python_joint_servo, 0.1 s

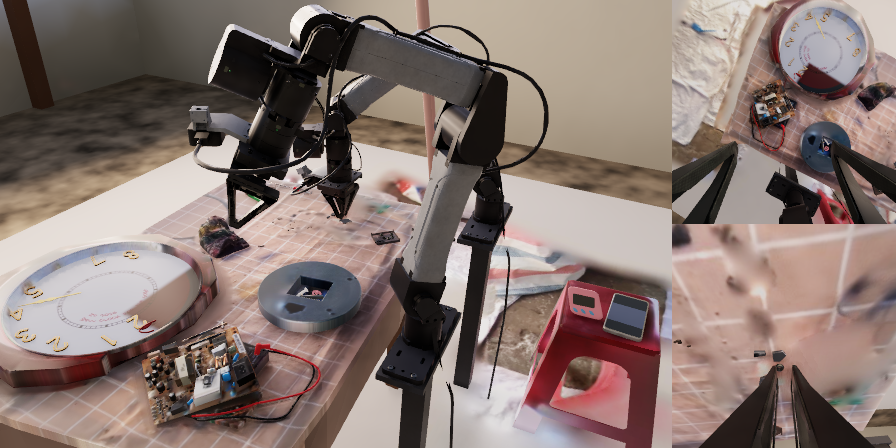R joints 22 112 74 -54 0 27, 316 -101 13, -3 -1 -100, -9 -100 2, 17. L joints 41 77 97 -84 6 11, 222 394 296, 41 20 -89, 47 -88 2, 98. Camera -200 939 644, 39 -77 -50, -89 -45 -1
right.servo_j([0.389, 1.958, 1.296, -0.946, 0.003, 0.473])
right.gripper.move(0.017)
left.servo_j([0.708, 1.338, 1.696, -1.465, 0.111, 0.185])
left.gripper.move(0.098)

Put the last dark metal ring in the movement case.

right.servo_j([0.391, 1.959, 1.307, -0.945, 0.001, 0.475])
right.gripper.move(0.011)
